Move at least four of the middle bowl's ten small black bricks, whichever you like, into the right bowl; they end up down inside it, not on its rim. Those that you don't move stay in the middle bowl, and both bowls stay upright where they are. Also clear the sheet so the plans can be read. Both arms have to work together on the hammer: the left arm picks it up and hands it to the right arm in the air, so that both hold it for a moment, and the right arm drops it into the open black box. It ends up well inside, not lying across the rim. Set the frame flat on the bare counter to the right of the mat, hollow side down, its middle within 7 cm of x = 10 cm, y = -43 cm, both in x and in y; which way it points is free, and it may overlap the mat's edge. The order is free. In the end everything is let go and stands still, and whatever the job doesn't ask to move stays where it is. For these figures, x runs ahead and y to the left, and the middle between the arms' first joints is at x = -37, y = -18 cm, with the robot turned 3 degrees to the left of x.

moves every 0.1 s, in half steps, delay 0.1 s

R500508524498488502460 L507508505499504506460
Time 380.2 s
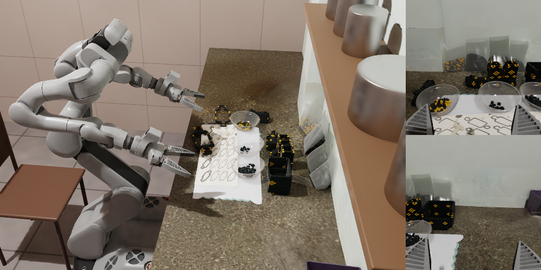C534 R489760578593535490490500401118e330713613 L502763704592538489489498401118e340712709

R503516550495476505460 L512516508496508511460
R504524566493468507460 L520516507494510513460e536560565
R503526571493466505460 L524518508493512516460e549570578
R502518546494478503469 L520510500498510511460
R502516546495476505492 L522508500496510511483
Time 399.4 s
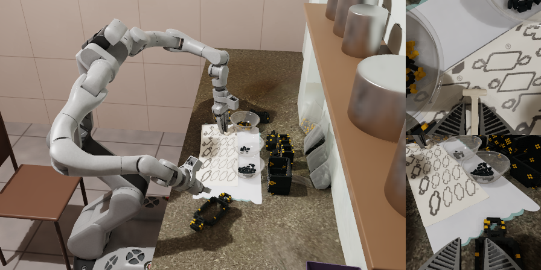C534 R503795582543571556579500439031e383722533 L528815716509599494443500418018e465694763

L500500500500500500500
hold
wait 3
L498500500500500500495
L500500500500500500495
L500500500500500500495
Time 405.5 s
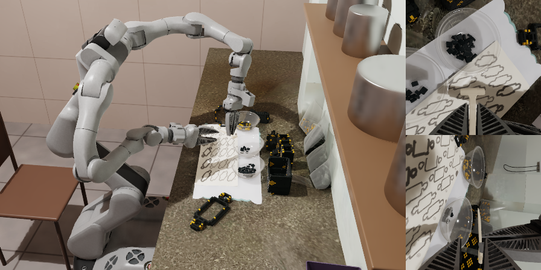C534 R516778656582532546525406521031e389746553 L531779657488595471434471431011e491663729

R503492516497496492500e498508513 L497498492e501468473
R503492516497496494500 L509484484
R499498516497496494500 L505488485498502500500
R499498516497496494500 L502498491
R498498513 Le500478478
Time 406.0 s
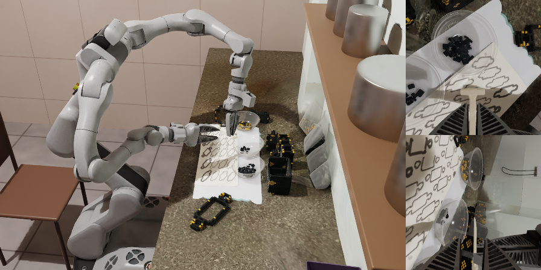C534 R517777659583530547521405524031e389747555 L532779655487595471434470431011e491659725

R499494508 L496500499e499476482
R499494506 L506488491
R499494506 L501494494
R499494506
R499494506
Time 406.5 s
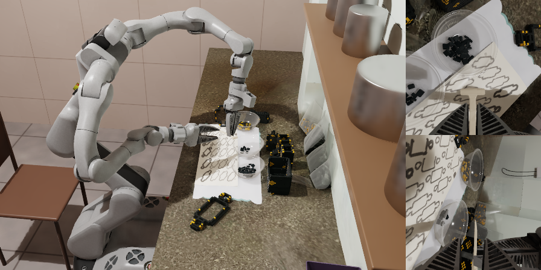C534 R517777659583530548520405524031e389747555 L531779655486595471434470431011e491657722

R501496506
R501498504
hold
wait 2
R514504508
R525508516
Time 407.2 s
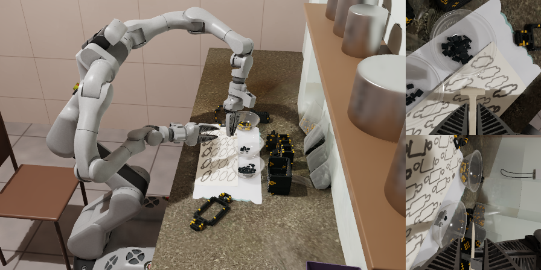C534 R517777660583529548519405525031e390748555 L531779655486595471434470431011e491656722

R527508515
R516506509
R512508508
R512510508
R512508508
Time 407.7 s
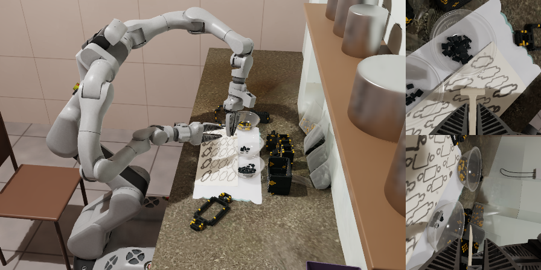C534 R522778663583528548518405525031e393750559 L531779655486595471434470431011e491656722

R509508506
R509508506
R509508506
R507508507
R505508503
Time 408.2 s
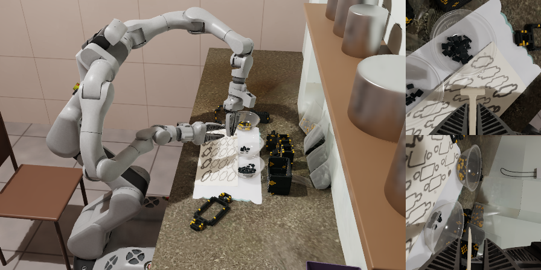C534 R525778664583528548518405525031e395752561 L531779655486595471434470431011e491656722

R503508504
R502506502500500502495
R500504500500500502495
R498504500500500502490
R498504500500500502490
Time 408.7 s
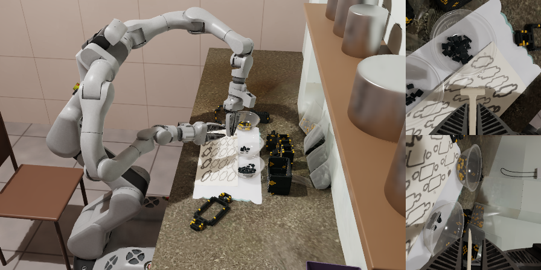C534 R526779665583528548518405525024e396752562 L531779655486595471434470431011e491656722

R498504500500500502490
R500504500500500502492
R500502500500500502494
R500500500500500500495
R500498500500500500495
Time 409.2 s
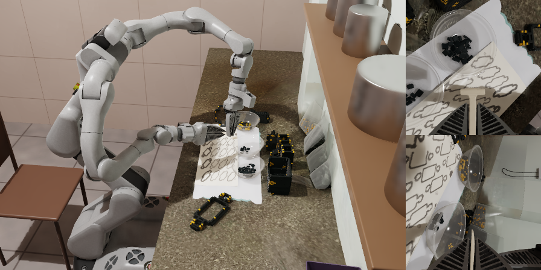C534 R525780665583529548519405525005e396752562 L531779655486595471434470431011e491656722

hold
hold
hold
R500498500500500500505
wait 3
L500500500500500500518
L500500500500500500518
L500500500500500500511
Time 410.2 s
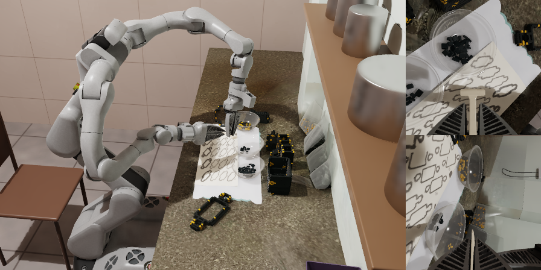C534 R525779665583529548519405525004e396752562 L531779655486595471434469431022e491656722

hold
hold
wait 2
L506482509502498498500
L512464520
L522478533509488494500
